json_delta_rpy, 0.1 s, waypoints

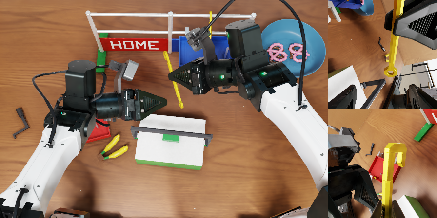R 343 14 237, 16 86 -48, 58 -48 -66, 7. L 290 53 212, 19 -94 -28, -38 -33 86, 51. Camera 28 32 901, 33 1 -94, 1 -100 -1

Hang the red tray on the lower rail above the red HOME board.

{"right": {"position": {"x": 40.8, "y": 22.8, "z": 1.5}, "rotation": {"roll": -2.5, "pitch": 1.1, "yaw": -4.5}, "grip": 0.00}, "left": {"position": {"x": -4.8, "y": 26.2, "z": 1.4}, "rotation": {"roll": 3.5, "pitch": -4.0, "yaw": 3.4}, "grip": 0.58}}
